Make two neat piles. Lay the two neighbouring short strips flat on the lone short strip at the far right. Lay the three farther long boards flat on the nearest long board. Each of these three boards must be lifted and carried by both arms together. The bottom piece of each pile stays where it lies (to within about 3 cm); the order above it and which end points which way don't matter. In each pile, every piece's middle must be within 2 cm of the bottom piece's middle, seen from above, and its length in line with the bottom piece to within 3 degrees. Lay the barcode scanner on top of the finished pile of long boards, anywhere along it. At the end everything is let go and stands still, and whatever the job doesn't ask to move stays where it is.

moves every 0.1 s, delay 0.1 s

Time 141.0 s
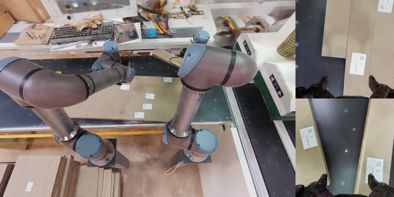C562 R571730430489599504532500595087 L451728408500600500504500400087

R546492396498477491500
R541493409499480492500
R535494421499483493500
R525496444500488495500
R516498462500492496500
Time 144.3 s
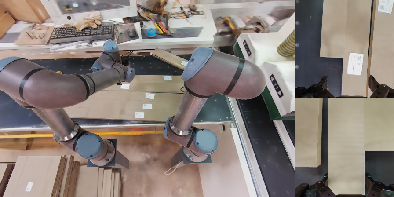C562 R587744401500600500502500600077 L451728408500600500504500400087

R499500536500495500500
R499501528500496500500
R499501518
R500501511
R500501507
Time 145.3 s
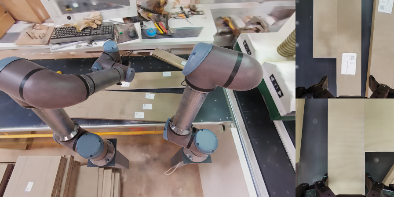C562 R587744412500600500497500600077 L451728408500600500504500400087

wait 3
R500500499 L503500499
R500500498 L506500499
R499500497 L512503499
R498500496 L518506499
R493500496 L516519499
R488500497 L513532499
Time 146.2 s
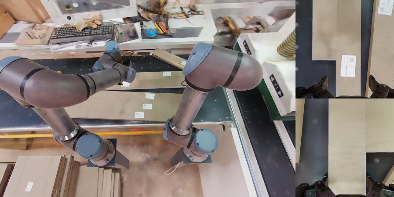C562 R587744412500600499497501600077 L453728408500600500504500400087

R487500497 L508535499
R489500498 L505535499
R492499499 L503532500
R495499499 L501530500
R497499499 L501526500
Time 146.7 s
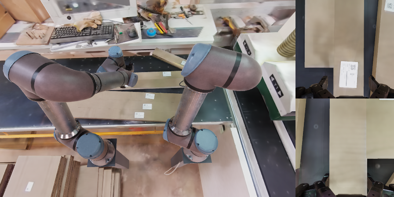C562 R584744411500600499497501600077 L456738408500600500504500400087

L501523500
L501517499
L501511499
R500499500 L500506499
L500502500
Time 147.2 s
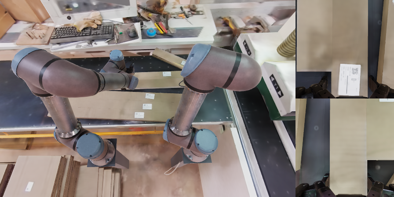C562 R583744411500600500497500600077 L456744408500600500504500400087

R501498500500500500478 L500500500500501500468
R501497500500500500478 L500498500500501500468
R501496500500500500478 L500497500500501500468
R500496500 L500495500
R501491500500500500485 L500489500500500500477
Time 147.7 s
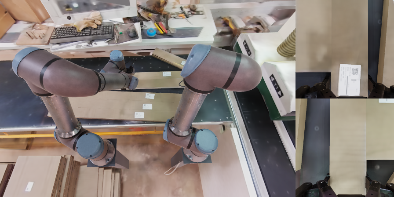C562 R583744411500600500497500600070 L456744407500600500503500400074

R501485501500500500485 L501484501501500500485
R501475501500500500485 L501473501501500499485
R501467502 L501465502501500499485
R501471501 L501469502
R501478501 L501475502
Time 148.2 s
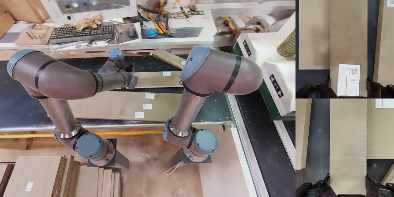C562 R583738411499600500497500600070 L456739407500600499503500400070

R501486501 L501483502
R501492501 L501489502
R501496501 L501493502
R501498501 L501495502
L501496502
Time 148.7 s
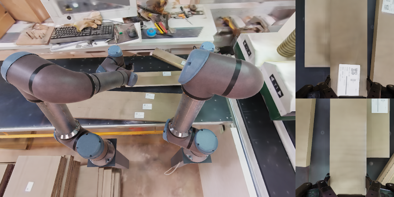C562 R583734411499600500497500600070 L456735407500600500503500400070

L501497501
hold
hold
hold
hold
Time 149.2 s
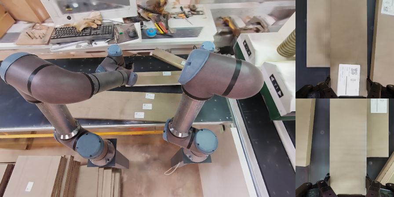C562 R583734411500600500497500600070 L456734407500600500503500400070

hold
R499501497 L498501498
R497501494 L497501495
R489501480 L489501483
R482500466500501500490 L482501471500501501490
R471500447 L471501455
R463500432500502500490 L462501443500502501490
R457500420 L456501433500503500490
R453500413500503500490 L453501427500503500490
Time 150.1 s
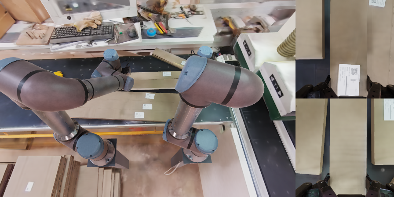C562 R577734400500600500498500600070 L450734398500600500502500400070

R451501410 L451501424500503500490
R451501408500503500490 L450502422500503500490
R450502407500503500490 L450502421500503500490
R450502406500503500490 L450502421500503500490
R451502407500503500490 L451502421499503500490
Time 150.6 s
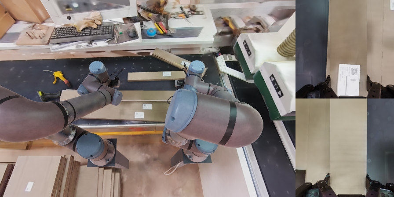C562 R562733374500600500501500600070 L435734376500600501499501400070

R451502408 L451502422499503500490
R457503419500503500490 L457503431
R463504429 L463503439
R473507449 L473506455
R482509465 L482509469
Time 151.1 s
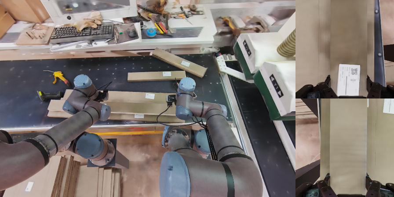C562 R548733349500600500505500600070 L421734355500600501496501400070

R490511479 L489511481
R494512488 L494513489
R497510494 L497511494
R498508497 L498509497
R499506498500500500517 L498507497500501500517
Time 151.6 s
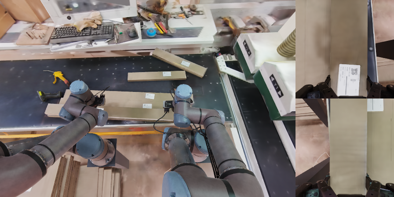C562 R544736342500600500505500600070 L417736350500600500495501400070

R499504499500500500517 L499505498500501500517
R499503499500500500517 L499503498500501500517
R499502499500500500517 L499503498499500500517
R500502499500500500516 L499502498499500501515
L499502497
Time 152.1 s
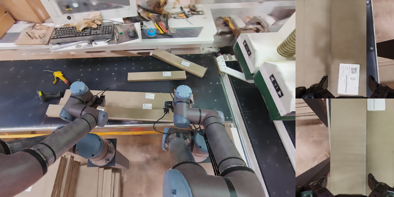C562 R544737342500600500505500600087 L417737350501600501495501400087

L499502498
L499501498
hold
hold
hold
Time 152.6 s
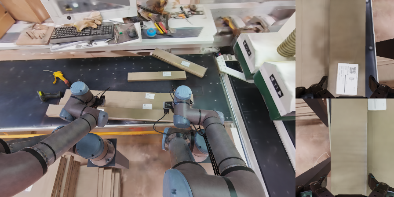C562 R544738342500600500506500600087 L417738349500600500495500400087

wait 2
R500496500 L500496501
R500492500 L500492501
R501484502 L500485502
R502478503 L500478504
R511479513 L497479518500499499500
R520482523 L494482531500497499500
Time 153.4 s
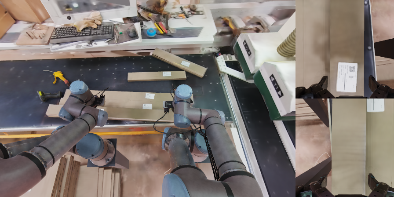C562 R545735342500600500505500600087 L417735349500600500495500400087

R538485540 L489485555500496499500
R552487555 L484487574500494500500
R564488567 L481488591500493500500
R573488575 L478489601500492500500
R573490575 L479491597500492500500
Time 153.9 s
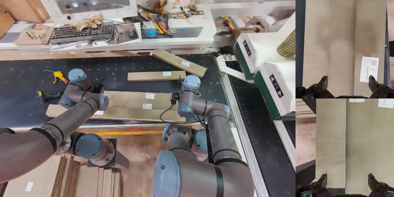C562 R556730354500600500505500600087 L414730366500600500499500400087

R572491573 L480492589501493500500
R558493559 L484495567501495500500
R545495546 L488496547501496500500
R530496530 L493498529
R518498518 L496499516
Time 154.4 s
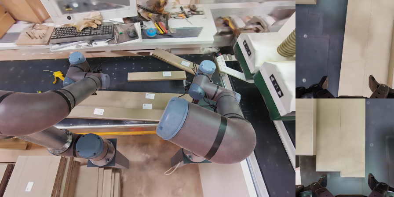C562 R576728373500600500505500600087 L410728389500600500506500400087

R510498510 L498500509
R505499506 L498500504
R502499503 L499500503
R501499502 L499500502
hold
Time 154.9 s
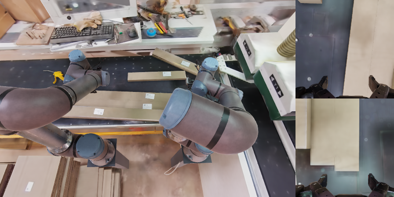C562 R579727376500600500505500600087 L409727392500600500507500400087

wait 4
R500506500
R500512500
R500525499
R499536498
R499537498
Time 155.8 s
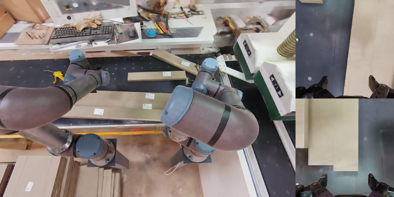C562 R579729376500600500505500600087 L409727393500600501507501400087

R499535498
R499531498
R499529498
R499525499
R498521500
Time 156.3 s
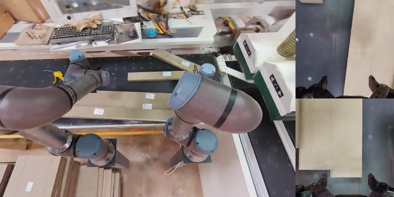C562 R579739376500600500505500600087 L409727393500600501507501400087

R496515505
R494509510
R494505518500498500500
R495502527500497500500
R495501536500495500500
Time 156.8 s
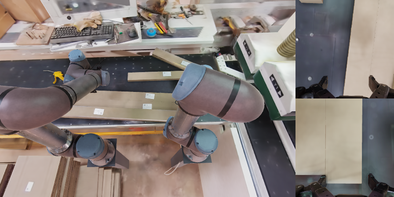C562 R578744379500600500505500600087 L409727393500600501507501400087

R496501543500494500500
R496501548500494500500
R496501550500494500500
R497501551500494500500
R497501551500494500500
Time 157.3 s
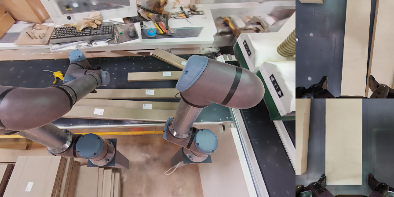C562 R578744391500600500499500600087 L409727393500600501507501400087

R497501544500494500500
R498501538499495500500
R498501526499496500500
R499501517
R499500509
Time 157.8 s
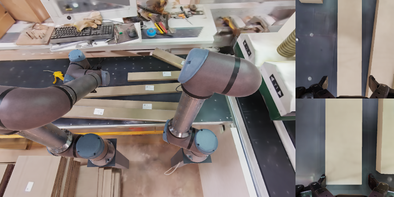C562 R577744404500600500494500600087 L409727393500600501507500400087

R499500504
hold
hold
hold
hold
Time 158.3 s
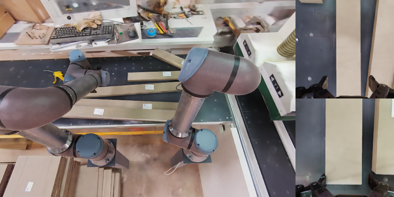C562 R577744406500600500493500600087 L409727392500600500507500400087

hold
R501501498 L499506500
R501500497 L499512500
R501500494 L499525499
R500500492 L498536499
R495500493 L498537499
R490500494 L498535499
R481500495 L499531499
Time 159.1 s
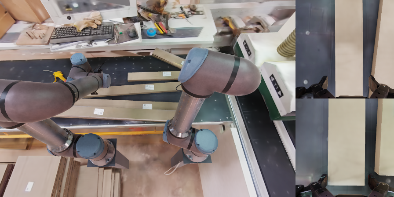C562 R577744404500600499493501600087 L409734393500600501507501400087

R473500495 L499529499
R468500495 L499524499
R464500495 L499521499
R467500496 L499514499
R471500497 L499510499
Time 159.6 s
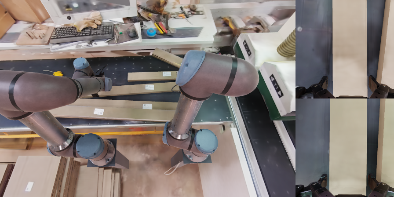C562 R569744403500600499493501600087 L409742392500600501507501400087

R479500498 L499506499
R486499498 L499503499
R492499499
R496499499 L500500500
R498497499501500500467 L500499500499500500468
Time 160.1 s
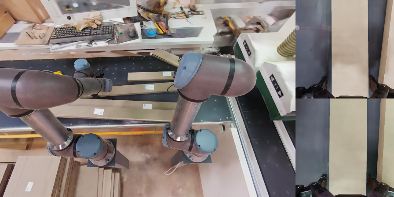C562 R563744403500600499493501600087 L409744392500600501507501400087

R499496499501500500467 L500498500499500500468
R499495499501500500467 L500496500499500500468
R500495500 L500495501
R500492500500500501477 L500491501500500500477
R500488500500500501485 L500487502501499500485
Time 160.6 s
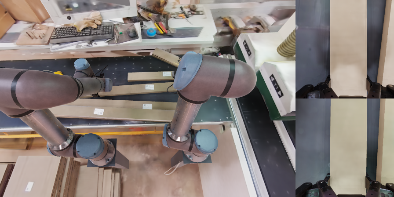C562 R562743403500600500493500600070 L408744392500600499507499400070

R500475501500500501485 L500473502501499500485
R500462501500500500485 L500461502501499500485
R500458501 L500456503
R500457500 L500455503
R500467500 L500465502
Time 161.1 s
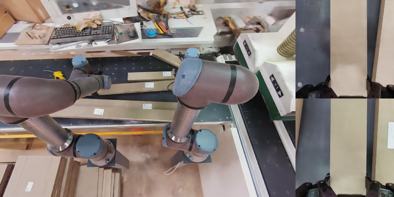C562 R562736403500600500492500600070 L408736392500600499507499400070

R500477500 L500475502
R500486500 L500484502
R500492500 L500490502
R500496500 L500494503
R500498500 L500496503
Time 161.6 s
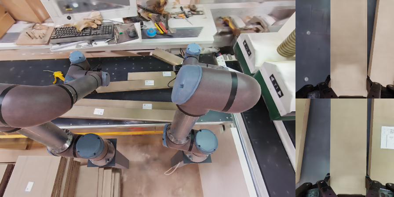C562 R562729402500600500492500600070 L408730392500600499507499400070

L501497502
L501498502
hold
hold
hold
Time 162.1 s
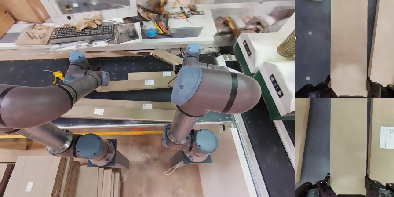C562 R562728403500600500493500600070 L408729392500600500508500400070

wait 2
R499501497 L500501498
R498501493 L499501495
R494501476500501501490 L494501483500502500490
R490502459500502501490 L489502471500503500490
R483502435500504501490 L482502454500504500490
R479502417500505500490 L477502442500505500490
R475502404500506500490 L474502432500506500490
R473502395500506500490 L472503425499506500490
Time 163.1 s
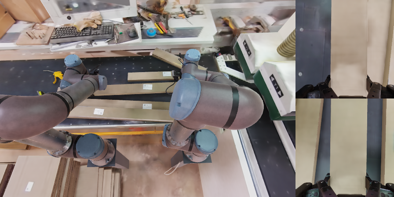C562 R559728392500600500495500600070 L405728385500600501506501400070

R472503391500506500490 L471503422499507500490
R471503389500506500490 L471503421499507500490
R473503398500506500490 L473503426499506500490
R475504407500505500490 L475504432499506500490
R481506429500504500490 L481506447499504500490
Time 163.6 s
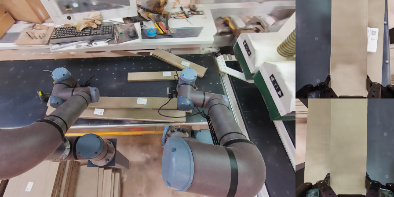C562 R549728357500600500502500600070 L395728362500600501499501400070

R487509449 L487509461499503500490
R492511469 L492512475
R496513483 L496514485
R498511491 L498513491
R499509496 L499511494
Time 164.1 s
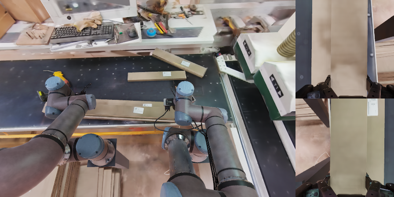C562 R545730342500600500505500600070 L391730351500600501496501400070

R500507498500500500517 L499508496499501500517
R500505499500500500517 L500507497499500500517
R500504500500500500517 L500505497499500500517
R500503500500500500517 L500504497499500500517
R500502500500500500516 L500504497499500500515
